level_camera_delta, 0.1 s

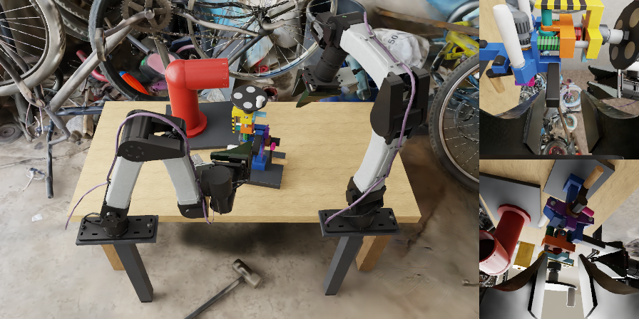R 169 715 851, -23 97 9, 22 14 -97, 38. L 25 802 734, 17 -1 98, -6 -100 0, 43. Camera 1402, 0 75 66, 100 0 0

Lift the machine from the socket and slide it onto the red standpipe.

R500500500500500500500 L512511503500503505501
